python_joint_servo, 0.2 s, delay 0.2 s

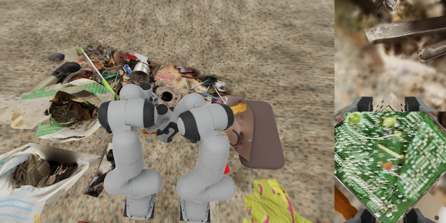R joints 4 25 19 -141 -41 171 59, 419 94 57, 13 10 -99, 73 -68 3, 28. L joints 4 24 -1 -133 11 153 -9, 508 194 68, -5 7 -100, 74 -66 -9, 32. Camera -118 13 1224, 48 2 -88, 7 -100 1
right.servo_j([0.065, 0.440, 0.340, -2.457, -0.714, 2.987, 1.034])
right.gripper.move(0.028)
left.servo_j([0.072, 0.412, -0.017, -2.313, 0.186, 2.674, -0.158])
left.gripper.move(0.032)

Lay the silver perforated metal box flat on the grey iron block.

right.servo_j([-0.142, 0.291, 0.528, -2.512, -0.539, 2.910, 0.819])
left.servo_j([0.059, 0.323, -0.069, -2.289, 0.130, 2.536, -0.169])
left.gripper.move(0.033)
